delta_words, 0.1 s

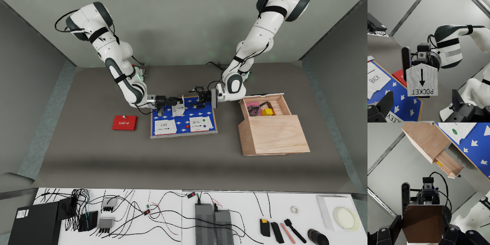R -40 730 412, 100 0 -1, 1 71 70, 63. L 6 730 428, -100 7 -6, -9 -70 71, 89. Camera 1054, -4 94 33, 100 4 0

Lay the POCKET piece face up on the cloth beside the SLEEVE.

R right 0 tipaway 0 close 39 L left 30 down 3 near 7 tipaway 0 close 1
